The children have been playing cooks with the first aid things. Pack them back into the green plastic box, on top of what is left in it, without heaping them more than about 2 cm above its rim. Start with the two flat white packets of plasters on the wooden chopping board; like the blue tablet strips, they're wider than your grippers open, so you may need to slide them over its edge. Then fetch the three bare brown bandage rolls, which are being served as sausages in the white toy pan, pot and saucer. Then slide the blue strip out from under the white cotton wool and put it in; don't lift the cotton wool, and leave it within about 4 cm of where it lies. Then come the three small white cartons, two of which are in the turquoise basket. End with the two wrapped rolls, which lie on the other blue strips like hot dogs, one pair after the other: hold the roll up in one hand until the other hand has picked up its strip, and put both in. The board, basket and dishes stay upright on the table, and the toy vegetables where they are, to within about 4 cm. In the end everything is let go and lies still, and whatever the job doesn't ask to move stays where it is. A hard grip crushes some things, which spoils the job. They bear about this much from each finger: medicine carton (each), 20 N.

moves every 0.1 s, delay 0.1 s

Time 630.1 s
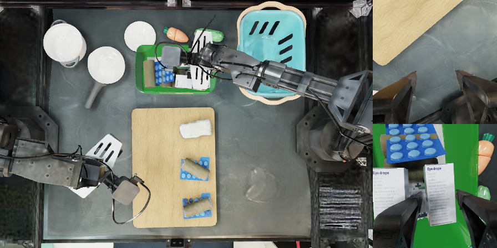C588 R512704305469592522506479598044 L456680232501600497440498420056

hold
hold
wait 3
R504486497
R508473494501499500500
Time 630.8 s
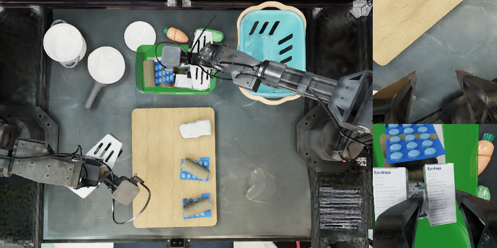C588 R512704305469593522506479598044 L456680232501600497440498420056

R510461490502493501500
R510458487504488500500
R508467488503489500500
R513478480503488500500 L514502497
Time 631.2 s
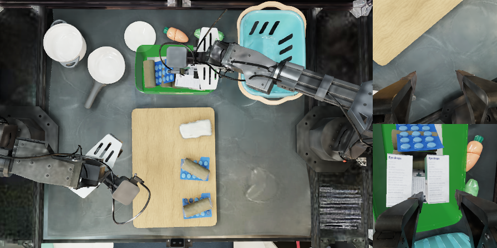C588 R516691303467592522497476597044 L456680232501600497440498420056

R517484470504485500500 L528504494500499501500
R516487469503486500500 L531503494
R517492466503487500500 L534503494500498500500
R520496465503487499500 L537503493
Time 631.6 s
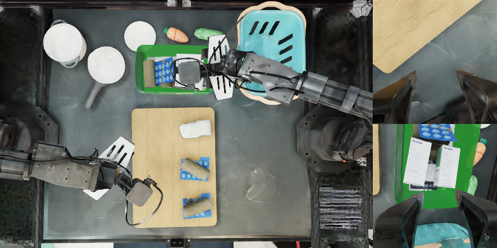C588 R522687294464591521483472594044 L465682230500600497440498420056

R521498463504486499500 L540504493500497499500
R522499462504485499500 L541503493500497499500
R523500462504485499500 L542502493500497499500
R523500462504485499500 L542502494
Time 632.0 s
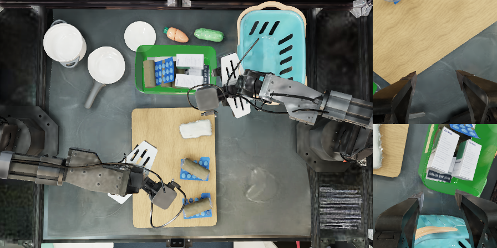C588 R531685282462590519467467589044 L479685227499600498442498418056

R523500462504486499500 L541502494500497500500
R524502462503486498500 L541502494500497500500
R523502463503485498500 L541501494500497499500
R524503463503485498500 L541501494
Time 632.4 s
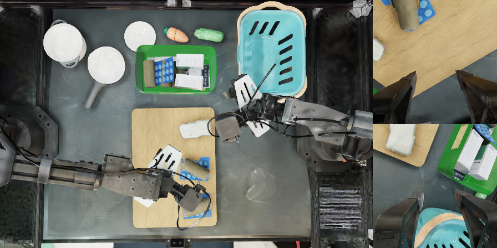C588 R539684270459590517453463580044 L493687225498600498444497417056

R525503463504485498500 L542500494499497499500
R524503463504485497500 L542499494499497499500
R525504463504486497500 L539499495499497499500
R524504465503487497500 L535497495
